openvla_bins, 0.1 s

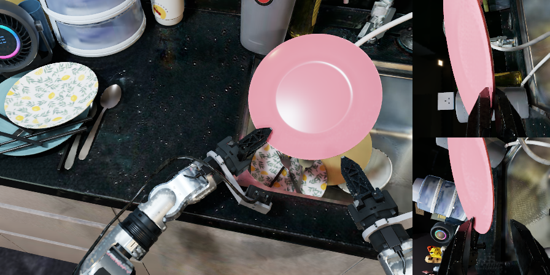R 230 50 574, -22 -75 62, 45 48 75, 41. L 109 -8 645, 80 -54 25, -3 38 93, 5. Camera 618, 0 -56 -83

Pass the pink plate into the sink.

128 123 133 128 128 128 138 128 128 128 128 128 128 0
